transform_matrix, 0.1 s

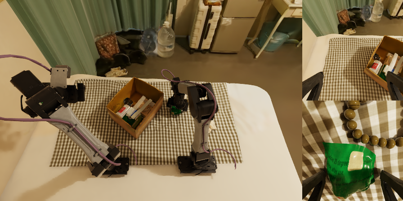R 344 -160 19, 0 0 -100, -30 -95 0, 79. L 208 319 441, 81 3 -59, 0 -100 -6, 90. Camera -195 -4 935, 56 1 -83, -1 -100 -2
right matrix: 0.955 -0.298 -0.001 0.344 -0.298 -0.955 -0.003 -0.160 0.000 0.003 -1.000 0.019; gripper: 0.079
left matrix: 0.587 -0.004 0.810 0.208 -0.053 -0.998 0.033 0.319 0.808 -0.062 -0.586 0.441; gripper: 0.090

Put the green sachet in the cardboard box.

right matrix: 0.957 -0.290 0.000 0.343 -0.290 -0.957 -0.006 -0.158 0.002 0.006 -1.000 0.018; gripper: 0.080
left matrix: 0.587 -0.005 0.810 0.207 -0.054 -0.998 0.033 0.318 0.808 -0.063 -0.586 0.441
